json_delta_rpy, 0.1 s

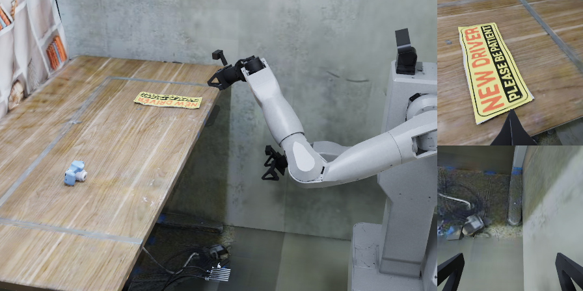R 600 -300 -446, 78 -8 -62, 1 -99 14, 89. L 791 -14 96, 83 -28 -49, -31 -95 0, 0. Base. Camera 323 2056 1019, 18 -85 -49, -98 -21 0

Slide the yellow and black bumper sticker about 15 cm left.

{"base": {"forward": 4.9, "left": 0.0, "turn_left": 0.0}}
